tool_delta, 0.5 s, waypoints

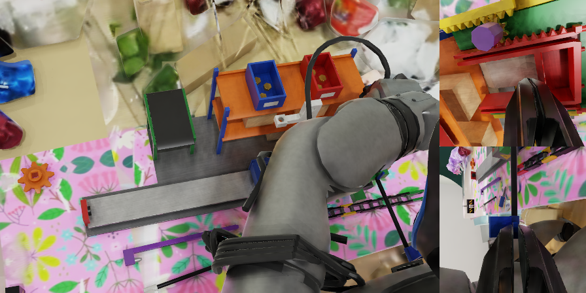R 332 622 171, -86 44 27, 48 87 12, 4. L 236 620 319, 1 99 17, 1 17 -99, 0. Camera 715, 9 89 45, 100 -10 0

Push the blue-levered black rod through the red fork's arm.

R505498502501501499496 L497498500503498500500
